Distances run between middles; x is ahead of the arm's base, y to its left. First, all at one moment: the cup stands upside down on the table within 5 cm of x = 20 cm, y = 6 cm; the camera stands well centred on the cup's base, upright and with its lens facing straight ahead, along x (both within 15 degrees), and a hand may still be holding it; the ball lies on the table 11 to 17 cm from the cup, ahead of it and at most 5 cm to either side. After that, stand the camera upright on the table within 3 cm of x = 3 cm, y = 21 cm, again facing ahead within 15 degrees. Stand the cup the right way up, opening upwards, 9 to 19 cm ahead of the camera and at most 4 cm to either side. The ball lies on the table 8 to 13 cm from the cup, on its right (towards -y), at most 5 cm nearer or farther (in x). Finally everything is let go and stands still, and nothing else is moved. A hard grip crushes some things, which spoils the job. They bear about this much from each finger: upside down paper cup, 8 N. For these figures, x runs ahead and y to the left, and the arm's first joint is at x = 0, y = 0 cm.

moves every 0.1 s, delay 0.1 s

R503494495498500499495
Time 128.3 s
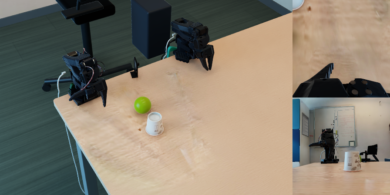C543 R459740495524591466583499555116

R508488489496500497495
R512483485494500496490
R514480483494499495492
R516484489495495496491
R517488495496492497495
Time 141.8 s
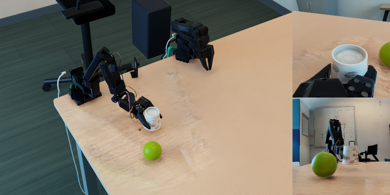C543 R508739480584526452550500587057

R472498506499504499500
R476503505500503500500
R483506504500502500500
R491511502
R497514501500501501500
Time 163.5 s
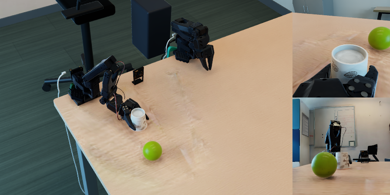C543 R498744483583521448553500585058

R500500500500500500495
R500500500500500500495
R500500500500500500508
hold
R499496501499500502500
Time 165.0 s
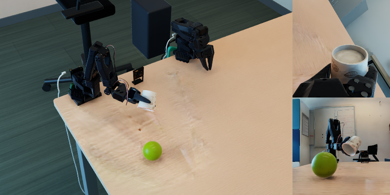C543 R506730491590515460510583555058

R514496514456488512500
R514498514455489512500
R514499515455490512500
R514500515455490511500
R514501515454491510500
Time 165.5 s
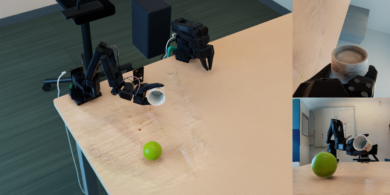C543 R513730497595510470481594472058

R514503515454491509500
R514504515454492508500
R513505515457493507500
R513506515460493506500
R511507513467495504500
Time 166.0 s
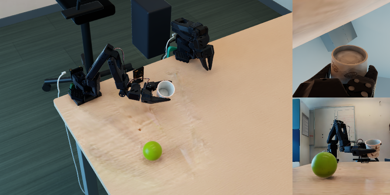C543 R521732504598505479479535409058

R508508510474496503500
R505512507483497502500
R503515506491498500500
R502514504495499500500
R501511503
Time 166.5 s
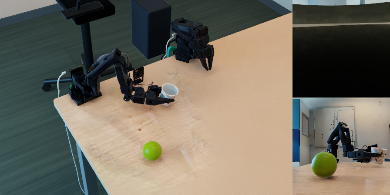C543 R524738507599502483483501401058

R500506502499499500514
R500504502499499501506
R501502503499499501510
R501501502499499500506
R500502502499499500529
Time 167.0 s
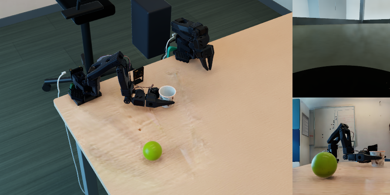C543 R524740507599501483483501401069

R500501502499499500525
R501499502499499500515
R501499502
R500499502
hold
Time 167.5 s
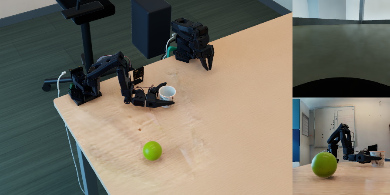C543 R524741507599502484484500401095

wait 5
R495499492500503500500
R489498485500506501500
R490492487500505501500
R495487491500504501500
R497479495
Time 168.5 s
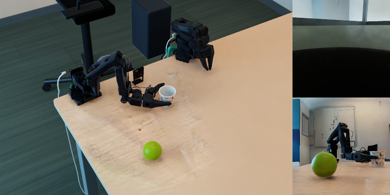C543 R521739505598502480480500402095

R497474497
R497476495500502501500
R497481493500503501500
R495490487501505504500
R494496482502507506500
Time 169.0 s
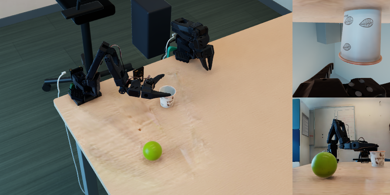C543 R520728503597504478478500403095

R492497471503511509500
R490497461504515511500
R485498452506518513496
R482499447508520516500
R482497444510521515495
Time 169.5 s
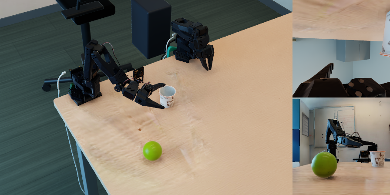C543 R514729485585529457455500411093

R481500444511520515500
R481501447512519514500
R481503450513517514500
R483503456512514512500
R485503462511513509500
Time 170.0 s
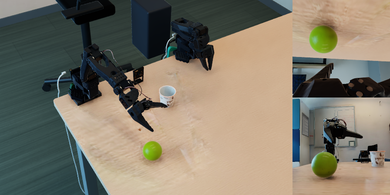C543 R506727458557559442429499430090

R488504471509510507495
R490505476508508506495
R492506482506506504500
R493508488505505503500
R495509493505503503500
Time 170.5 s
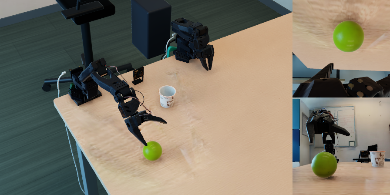C543 R502728445542571444421499439085

R496508495504503502500
R496507498503502501500
R496504499
R496502498
R497499497
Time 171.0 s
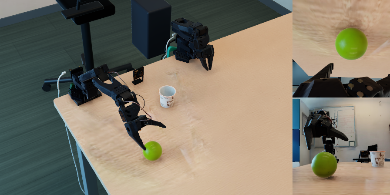C543 R501732445539576448420499440085

R498498498
R497500498
R498500499
hold
R500498499
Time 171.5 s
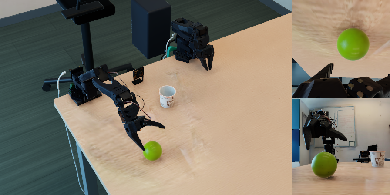C543 R500732444538576447419500441085

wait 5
R500511500502500501500
R500523500503500502500
R501529499503500502500
R501532500504500503500
R500526501503500502492
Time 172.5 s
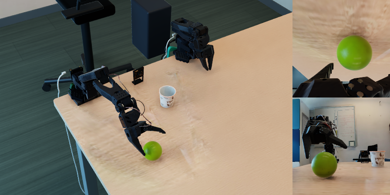C543 R500739444537578449419500441085

R500520502502500502492
R503510504501498501484
R506507507502497501484
R505503505501498501484
R502504503501499501484
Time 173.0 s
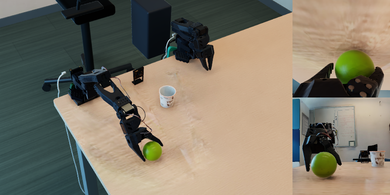C543 R501745444536579451420500441064

R501505502501499501484
R500505502501499501484
R500505502501500501486
R501504502501499501487
R500503501501500501492
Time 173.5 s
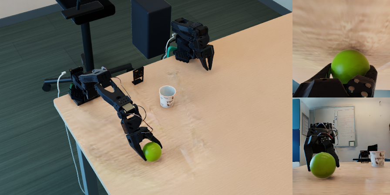C543 R501745445537579451420500440057

R500503501501500501492
R500502501500500500492
R499502501
hold
hold
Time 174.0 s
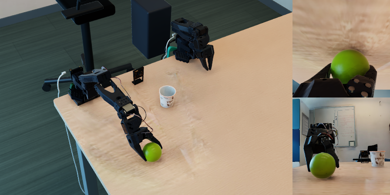C543 R502745445537579451420500440057

hold
R500492501
R499484502
R501483505498499499490
R502481506496499497490
R503483513495497496490
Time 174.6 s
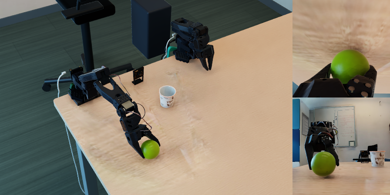C543 R500744447535582454420500440056

R503486520496495496490
R501490531498493498490
R500489536497491497490
R500489545497488497490
R500490552497486497490
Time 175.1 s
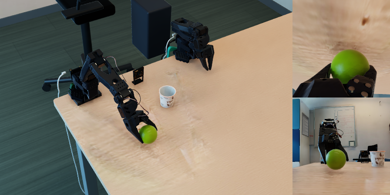C543 R498742464540582458427500431056

R501490549498485497490
R501491543497485497490
R503492531497487497490
R503494522497490497490
R503500513498494497490
